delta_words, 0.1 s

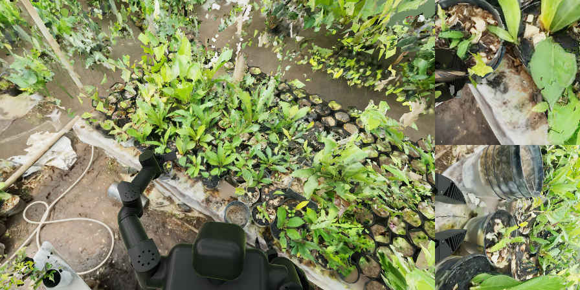R 250 1396 313, -15 43 89, 99 0 16, 37. L -334 1371 721, 7 98 20, 39 16 -91, 6. Camera 1504, 1 83 56, 100 -1 0

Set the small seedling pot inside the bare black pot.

R right 0 tipaway 0 open 1 L left 2 down 13 near 2 tipaway 0 close 6
